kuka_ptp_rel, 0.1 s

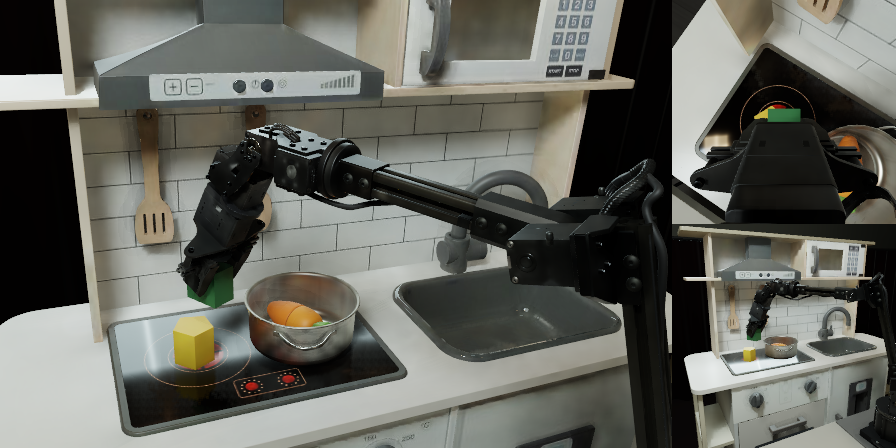R joints 28 17 -19 1 66 -1, 386 203 153, 38 23 -90, 48 -88 -2, 26. Camera -171 353 449, 82 -42 -39, -44 -90 4

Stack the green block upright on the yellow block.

PTP_REL {A1 0.55, A2 0.55, A3 -0.11, A4 0.03, A5 -0.19, A6 0.01}
GRIP(14.6)
